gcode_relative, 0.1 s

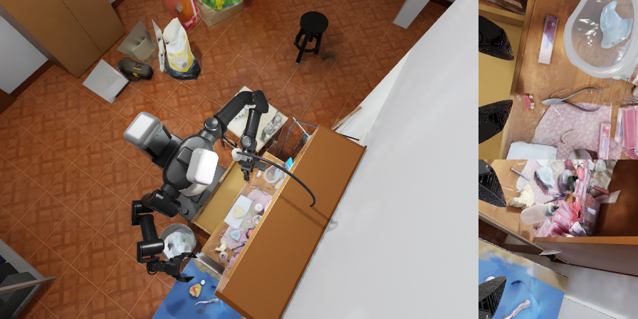R 269 -447 279, 74 30 -60, 38 -92 2, 92. L 266 197 189, 25 -10 -96, 13 -98 14, 56. Camera 394 -177 1705, -16 28 -95, 87 49 0

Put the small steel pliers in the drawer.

T2 G91 G1 X18.2 Y-9.6 Z1.2 A1.6 B1.6 C0.6 S58.2
